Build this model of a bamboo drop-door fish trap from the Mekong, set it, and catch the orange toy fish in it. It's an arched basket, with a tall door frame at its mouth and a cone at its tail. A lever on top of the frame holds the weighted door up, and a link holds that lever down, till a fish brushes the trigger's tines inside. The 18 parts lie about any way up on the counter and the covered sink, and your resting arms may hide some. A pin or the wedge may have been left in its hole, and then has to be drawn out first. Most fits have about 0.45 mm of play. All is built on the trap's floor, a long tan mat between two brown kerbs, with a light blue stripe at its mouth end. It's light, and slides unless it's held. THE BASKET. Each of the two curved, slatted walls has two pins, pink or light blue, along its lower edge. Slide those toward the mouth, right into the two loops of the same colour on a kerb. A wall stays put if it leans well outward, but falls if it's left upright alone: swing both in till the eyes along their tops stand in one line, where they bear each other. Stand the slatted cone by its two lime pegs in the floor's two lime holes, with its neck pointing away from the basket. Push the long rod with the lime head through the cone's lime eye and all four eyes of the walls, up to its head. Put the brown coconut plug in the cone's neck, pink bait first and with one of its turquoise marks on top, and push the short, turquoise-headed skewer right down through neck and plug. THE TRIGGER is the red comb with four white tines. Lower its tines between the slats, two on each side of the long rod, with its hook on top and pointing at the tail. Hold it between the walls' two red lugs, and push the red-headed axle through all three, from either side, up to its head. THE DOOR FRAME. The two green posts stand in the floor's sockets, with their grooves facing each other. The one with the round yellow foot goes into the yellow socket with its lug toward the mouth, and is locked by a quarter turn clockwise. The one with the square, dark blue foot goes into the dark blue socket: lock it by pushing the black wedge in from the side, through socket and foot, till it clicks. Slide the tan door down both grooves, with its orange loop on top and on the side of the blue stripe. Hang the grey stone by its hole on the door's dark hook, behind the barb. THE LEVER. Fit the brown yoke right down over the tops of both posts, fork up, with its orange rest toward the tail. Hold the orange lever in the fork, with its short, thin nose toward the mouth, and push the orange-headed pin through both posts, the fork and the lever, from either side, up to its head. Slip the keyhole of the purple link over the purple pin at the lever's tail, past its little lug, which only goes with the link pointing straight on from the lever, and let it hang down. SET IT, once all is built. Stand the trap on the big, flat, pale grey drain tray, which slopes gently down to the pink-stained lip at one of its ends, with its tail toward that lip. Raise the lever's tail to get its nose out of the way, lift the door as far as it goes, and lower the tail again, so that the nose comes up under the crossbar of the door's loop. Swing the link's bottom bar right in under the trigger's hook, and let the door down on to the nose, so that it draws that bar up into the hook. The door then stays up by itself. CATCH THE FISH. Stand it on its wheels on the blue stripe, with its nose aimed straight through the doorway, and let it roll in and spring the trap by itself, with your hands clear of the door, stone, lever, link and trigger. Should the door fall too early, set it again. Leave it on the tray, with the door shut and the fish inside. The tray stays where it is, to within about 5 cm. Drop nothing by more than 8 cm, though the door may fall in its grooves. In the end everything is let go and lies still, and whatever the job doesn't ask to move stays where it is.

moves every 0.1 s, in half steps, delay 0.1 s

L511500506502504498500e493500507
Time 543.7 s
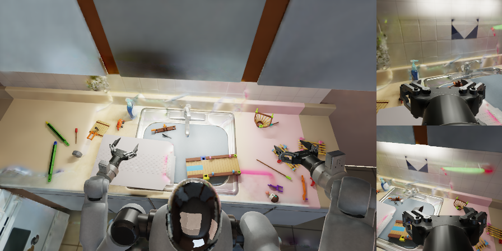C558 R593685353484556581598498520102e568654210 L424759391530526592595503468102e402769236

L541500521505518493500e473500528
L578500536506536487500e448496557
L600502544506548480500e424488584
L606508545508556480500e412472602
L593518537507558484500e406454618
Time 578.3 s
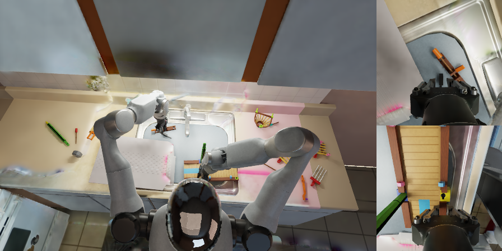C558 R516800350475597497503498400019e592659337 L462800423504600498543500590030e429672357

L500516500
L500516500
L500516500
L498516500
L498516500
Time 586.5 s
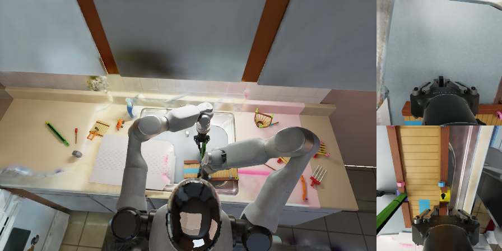C558 R516800350475597497503498400019e592659337 L520805397502598479600499505012e451694367

L501498485
L498500490
L500500490
L500500490
L501500485
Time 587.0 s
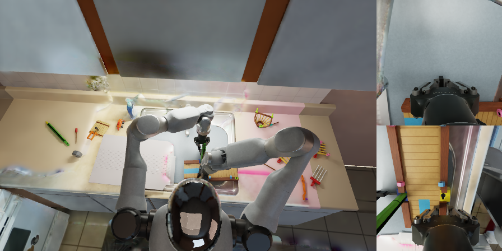C558 R516800350475597497503498400019e592659337 L520805394502598479600499506012e450693367

L499498486
L501498484
L503498481
L503498483
R503500504 L505498481
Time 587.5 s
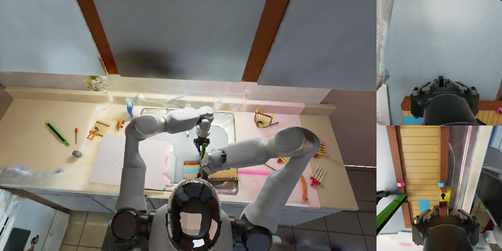C558 R515800349475597497503498400019e592659337 L520805392502598480600500506012e448691366

L503498483
L503498483
L503498483
L503498483
L503498483
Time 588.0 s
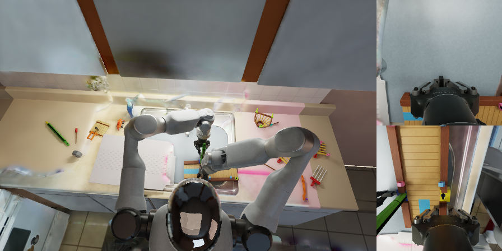C558 R515800350475597497503498400019e592659337 L520805389502598480600499506012e448690366

L503498483
L503498483
L501498485
L501498484
L501496484
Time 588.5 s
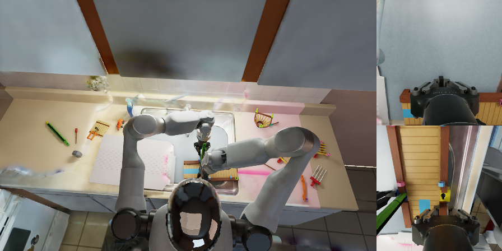C558 R515800350475597497503498400019e592659337 L520805386502598480600499506012e447690366

L503496483
L501496485
L501498485
L502498487
L504498487
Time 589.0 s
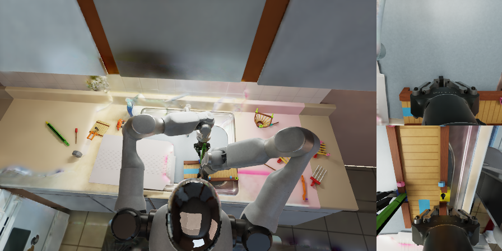C558 R515800349475597497503498400019e592659337 L520805385502598481600499507012e446689366

L504498489
L502498489
L502498489
L502498489
L504498489
L503498493
L502500500
L502500502
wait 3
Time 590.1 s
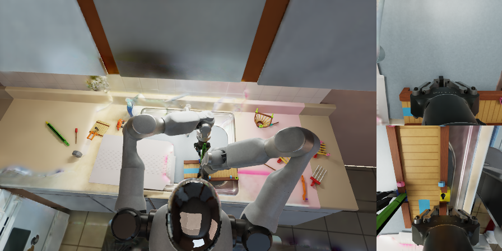C558 R516800350475597497503498400019e592659337 L520805385502598480600499506012e447689366

hold
L500500498500500500519
L500500498500500500519
L500500498500500500516
R496500499 L500500502500500500505
R496500499
R496500499
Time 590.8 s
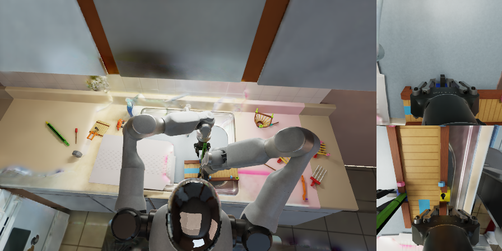C558 R516800350475597498503498400019e592659337 L520805385502598480600499506029e447689366

R496500499
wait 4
R500500498500500500514
R500500498500500500511
R502500498500500500509
hold
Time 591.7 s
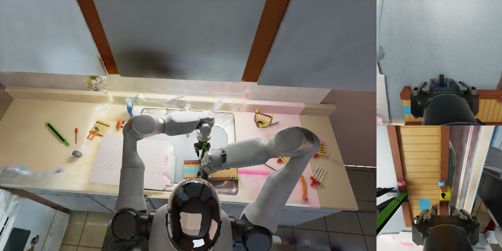C558 R515800350475597498503498400028e592659337 L520805385502598480600499506029e447689366

hold
hold
hold
R504484501 L500488502
R509468502 L501476504
R520454506502506502500 L502464510
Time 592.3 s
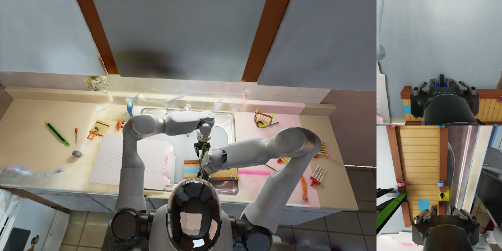C558 R516798350475597497503498400029e593658335 L520804385502598479600499506029e447689366

R526450509502510502500 L500460512
R539456513503518504500e531462437 L500458512
R548462519503526504500e532466433 L500458510
R561472523503534504500 L499474506
R562480527503538506500 L499490504e501490496
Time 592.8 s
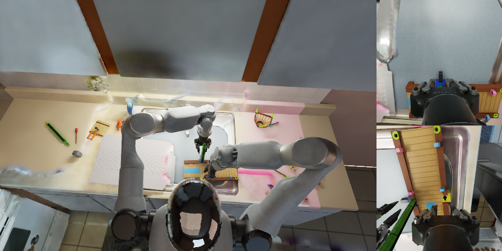C558 R525788353473596503487499401029e601650322 L520794387502598480600499506029e446685365

R564486525503540507506
R564486525503540507506e537492436
R564486525503540507505e527488438
R566484528505540505500
R564484527503540506500
